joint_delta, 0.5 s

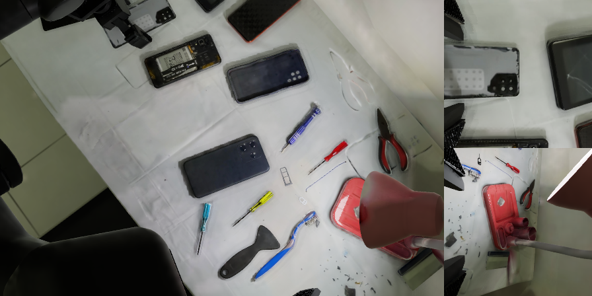R joints 57 -9 -3 -145 -6 26 4, 279 -219 127, 83 14 -54, 16 -99 -1, 82. L joints 16 51 9 -100 36 61 -16, 334 490 -2, 34 -6 -94, -16 -99 0, 81. Camera 203 24 1022, 9 12 -99, 79 -62 0

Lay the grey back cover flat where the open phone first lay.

L509502508492501501499483
